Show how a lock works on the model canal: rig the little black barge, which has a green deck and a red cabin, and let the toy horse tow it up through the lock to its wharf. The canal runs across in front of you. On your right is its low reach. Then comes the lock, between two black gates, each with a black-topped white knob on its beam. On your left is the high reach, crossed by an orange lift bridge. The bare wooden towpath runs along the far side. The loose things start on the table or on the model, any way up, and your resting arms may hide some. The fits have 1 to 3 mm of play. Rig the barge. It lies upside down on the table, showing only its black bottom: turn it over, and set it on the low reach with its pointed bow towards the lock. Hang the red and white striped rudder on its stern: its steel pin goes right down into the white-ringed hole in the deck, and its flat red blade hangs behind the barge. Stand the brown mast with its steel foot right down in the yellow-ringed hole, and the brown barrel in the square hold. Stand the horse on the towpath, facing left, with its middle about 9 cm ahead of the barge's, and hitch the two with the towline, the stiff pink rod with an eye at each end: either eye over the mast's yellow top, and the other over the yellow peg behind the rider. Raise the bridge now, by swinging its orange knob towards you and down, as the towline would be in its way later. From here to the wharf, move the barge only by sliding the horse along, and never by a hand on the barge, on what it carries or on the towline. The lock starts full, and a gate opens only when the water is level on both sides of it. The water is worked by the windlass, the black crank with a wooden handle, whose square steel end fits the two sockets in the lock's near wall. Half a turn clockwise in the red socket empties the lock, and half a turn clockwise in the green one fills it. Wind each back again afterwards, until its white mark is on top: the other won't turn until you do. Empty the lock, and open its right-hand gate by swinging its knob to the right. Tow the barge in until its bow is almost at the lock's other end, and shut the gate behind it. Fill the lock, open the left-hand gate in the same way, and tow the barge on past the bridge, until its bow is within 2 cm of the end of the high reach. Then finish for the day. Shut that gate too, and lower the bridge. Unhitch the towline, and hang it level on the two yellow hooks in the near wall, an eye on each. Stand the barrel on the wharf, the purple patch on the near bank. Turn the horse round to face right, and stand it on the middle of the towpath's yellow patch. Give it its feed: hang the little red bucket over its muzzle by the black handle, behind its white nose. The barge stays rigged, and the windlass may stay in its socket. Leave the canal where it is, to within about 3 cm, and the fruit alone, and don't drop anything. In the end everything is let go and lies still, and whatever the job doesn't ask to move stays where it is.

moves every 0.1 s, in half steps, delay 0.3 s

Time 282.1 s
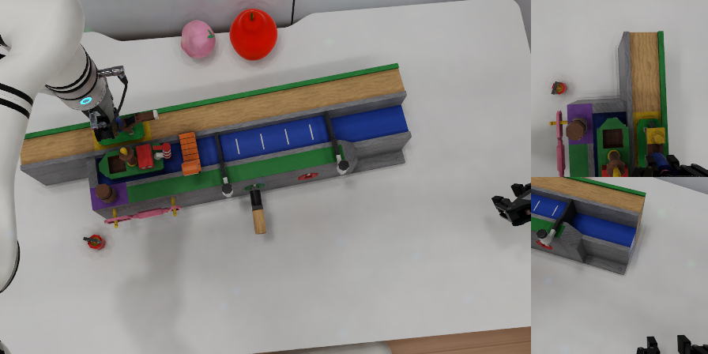C576 R586691296482594530585500552028e637604232 L444690323498600507480493598017e439607265

hold
hold
hold
L500502500500498500519
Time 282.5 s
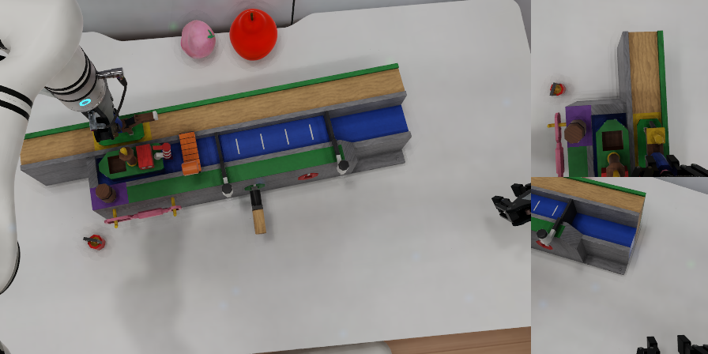C576 R586691296482594530585500552028e637604232 L444691323499600507481493598017e439607265

L502502500500498500519
L502500500500500500516
hold
hold
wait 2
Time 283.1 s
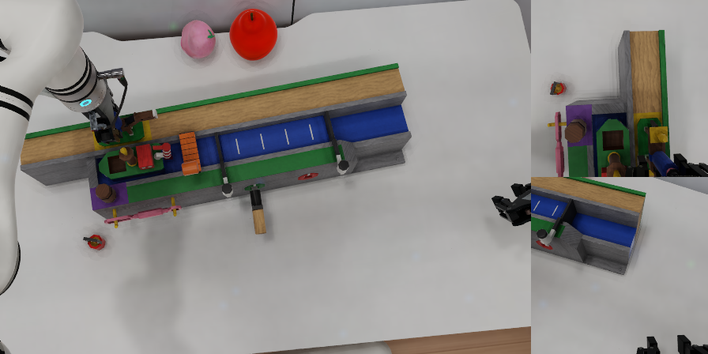C576 R586691296482594530585500552028e637604232 L444692323499600507480493598035e439607265

L500492500
L500484500
L500472500
L500464500
L498460498502502500500
L497458495502504500500
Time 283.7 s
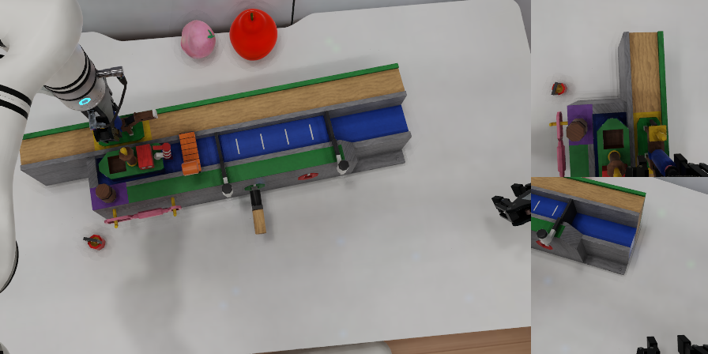C576 R586691296482594530585500552028e637604232 L444689323499600507480493598035e438606265

L493468482500512500500
L491478474502518500500
L487492461502526502500
L483502450502532502500
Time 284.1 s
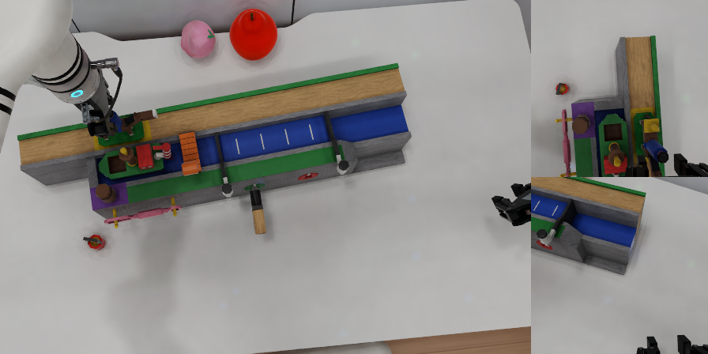C576 R586691296482594530585500552028e637604232 L445681322499600508486492599035e434604263

L484510446502534502500
L482514448501536504500e441506456
L481514450501536504500e448500455
L482510454504534503500
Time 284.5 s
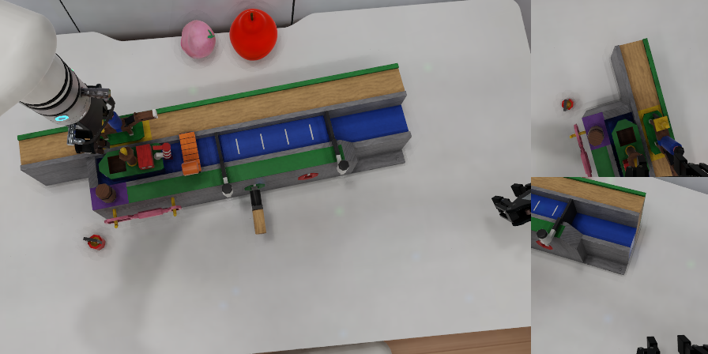C576 R586691296482594530585500552028e637604232 L444680313500599511509489599035e424607257

L482516454504536503500
L484518456503536505500
L484520458503534505500
L485520460503536505500
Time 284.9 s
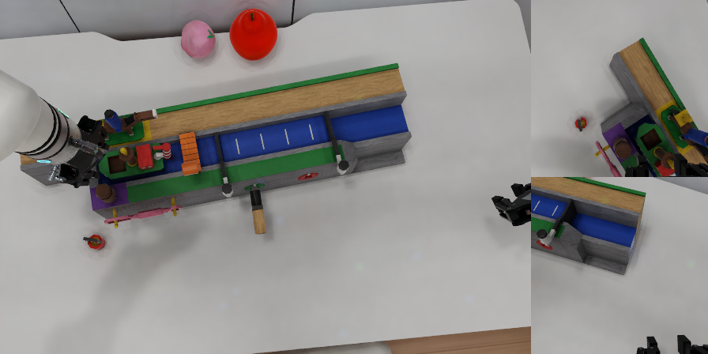C576 R586691296482594530585500552028e637604232 L442682304500599513537488592035e415608249

L483522462503536505500
L483524464503534505500
L482526466503534507500
L484526468505536507500e475492461
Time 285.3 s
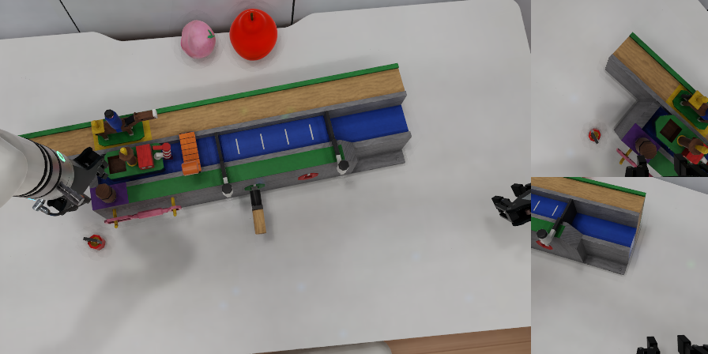C576 R586691296482594530585500552028e637604232 L440686296501599516562487577035e409610240

L485528471505536505500e477490461
L481528472503534507500
L483530474503534507500
L484530477505536507500
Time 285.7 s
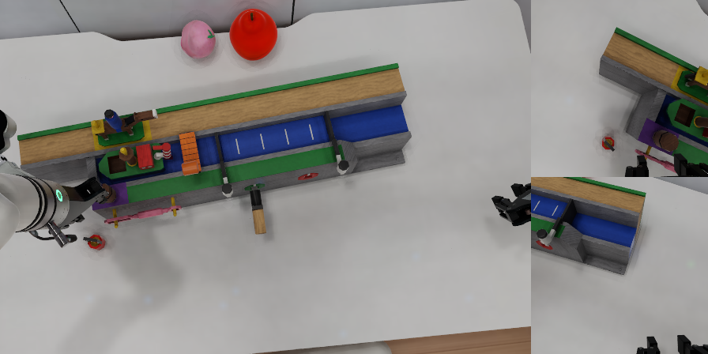C576 R586691296482594530585500552028e637604232 L438691290502598519582488556035e405610232

L484534479505534507500
L484536479503534507500
L483536482505534507500
L483536484505534507500
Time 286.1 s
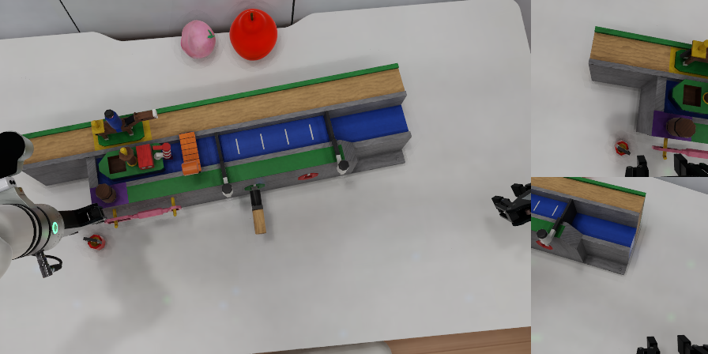C576 R586691296482594530585500552028e637604232 L435698286502598521594491532035e402610225

L487536485503532507500
L488532489503526507500
L489526492503520505500
L495514495502510502500
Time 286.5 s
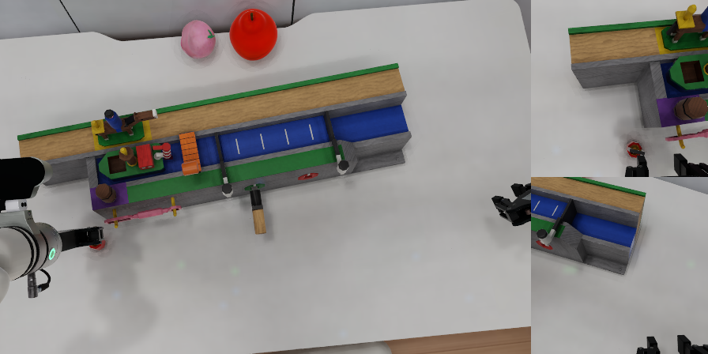C576 R586691296482594530585500552028e637604232 L432705283503597523600496505035e401611220

L494512497502508502500e498494500
L496514497502512502500e498494500
L492512500502512502500
L494514499502512502500
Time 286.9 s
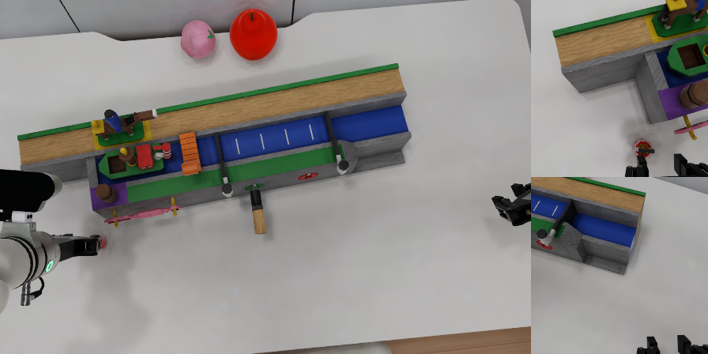C576 R586691296482594530585500552028e637604232 L431709281503597524600498494035e400612218

L493516495502510502500
L495514495502510502500
L496508497500506502500
L498504498
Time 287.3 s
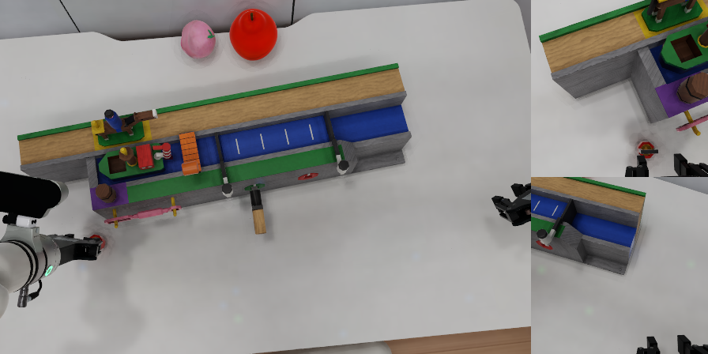C576 R586691296482594530585500552028e637604232 L430711282504597526599500485035e400612218

hold
hold
hold
L502520502
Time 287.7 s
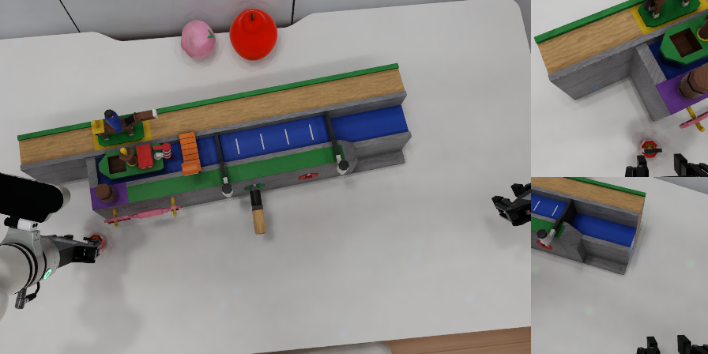C576 R586691296482594530585500552028e637604232 L429712281503597526598501482035e400612218

L500536508500498498500
L504532509
L505524507
L505522507
L503520507
L503516507502498500500
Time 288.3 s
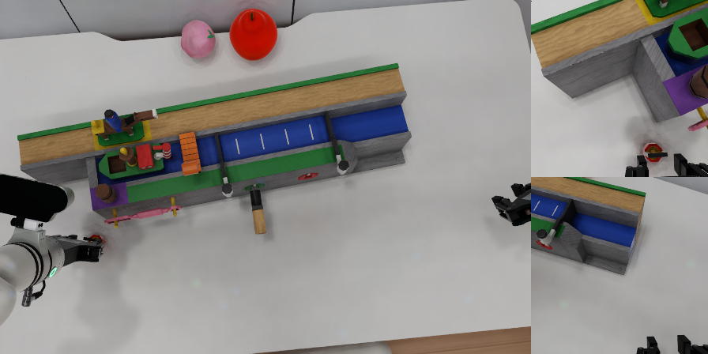C576 R586691296482594530585500552028e637604232 L429719282504597525599501483035e402616218

L503510505
L504510503
L500514502
L501516504
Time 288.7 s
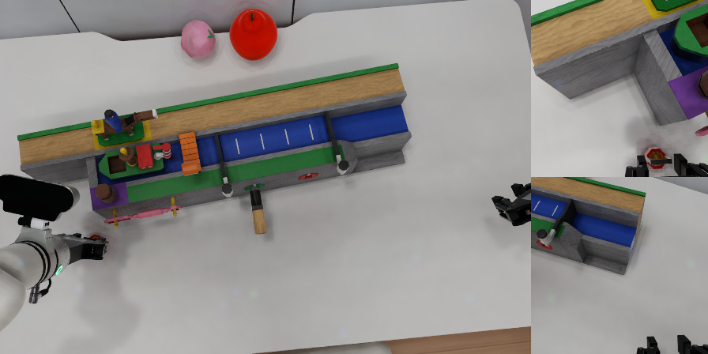C576 R586691296482594530585500552028e637604232 L430722284503596526599501484035e403619219

L503510505
L504504503500502498465
L500502502500500500465
L498500502500498500478
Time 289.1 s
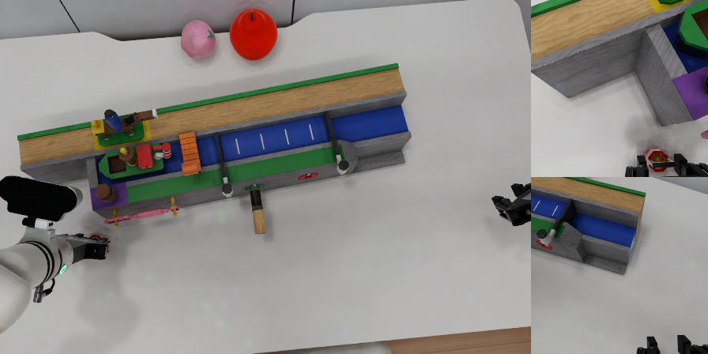C576 R586691296482594530585500552028e637604232 L430724284503596526599501484035e404620219

L500500500500500500478
L498500500500500500478
hold
hold
